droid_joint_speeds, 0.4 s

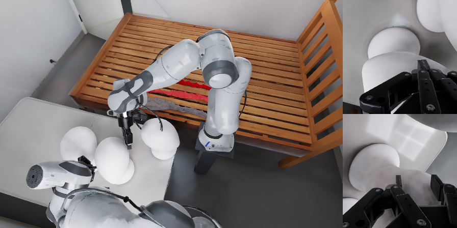R joints 21 2 -8 -137 51 122 -62, 423 -58 397, -20 63 -75, -59 53 61, 45. L joints 8 10 -24 -123 -21 134 139, 539 95 402, -3 -33 -94, 67 -71 23, 0. Camera 117 213 1290, 13 -50 -86, -97 -26 0

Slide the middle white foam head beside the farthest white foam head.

[0.00, 0.00, 0.00, 0.00, 0.00, 0.00, 0.00, 0.49, 0.00, 0.00, 0.00, 0.00, 0.00, 0.00, 0.00, 1.00]
